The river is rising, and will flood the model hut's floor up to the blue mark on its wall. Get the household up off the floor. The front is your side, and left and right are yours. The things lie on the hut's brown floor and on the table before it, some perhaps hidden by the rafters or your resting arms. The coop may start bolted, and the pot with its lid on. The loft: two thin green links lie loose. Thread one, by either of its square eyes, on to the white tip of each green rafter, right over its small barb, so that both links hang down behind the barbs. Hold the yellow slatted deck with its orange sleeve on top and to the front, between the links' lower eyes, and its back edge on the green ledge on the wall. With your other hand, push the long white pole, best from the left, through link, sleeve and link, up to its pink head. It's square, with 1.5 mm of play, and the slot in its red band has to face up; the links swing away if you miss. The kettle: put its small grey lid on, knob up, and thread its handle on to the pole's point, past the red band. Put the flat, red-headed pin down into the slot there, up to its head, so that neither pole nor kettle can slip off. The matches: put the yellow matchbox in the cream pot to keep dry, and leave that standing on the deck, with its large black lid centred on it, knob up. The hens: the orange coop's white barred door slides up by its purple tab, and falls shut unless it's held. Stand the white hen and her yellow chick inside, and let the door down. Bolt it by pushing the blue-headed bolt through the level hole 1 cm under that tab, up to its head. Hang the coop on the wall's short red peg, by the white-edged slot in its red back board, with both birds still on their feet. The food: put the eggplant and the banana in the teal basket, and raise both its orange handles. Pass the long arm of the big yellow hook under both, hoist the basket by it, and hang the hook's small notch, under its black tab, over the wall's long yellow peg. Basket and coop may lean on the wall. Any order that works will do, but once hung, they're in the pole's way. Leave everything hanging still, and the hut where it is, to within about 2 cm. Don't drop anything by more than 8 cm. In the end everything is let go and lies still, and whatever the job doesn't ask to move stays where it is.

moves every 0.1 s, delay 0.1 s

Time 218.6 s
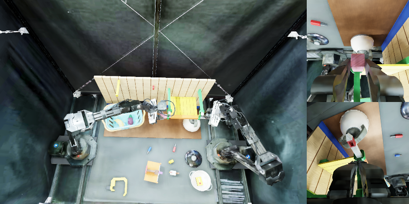C564 R583750350459590516537501593000 L525758351569573498503500600022

L505501496
L504501496
L503502496
L504501496
L503501497
L502501497
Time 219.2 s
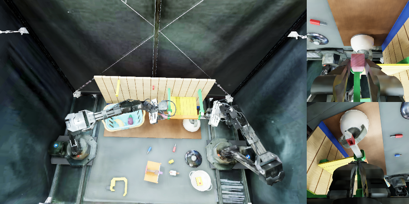C564 R583750350459590516537501593000 L526758351569573498503500600022

L502500498
L501500498
hold
L501501498
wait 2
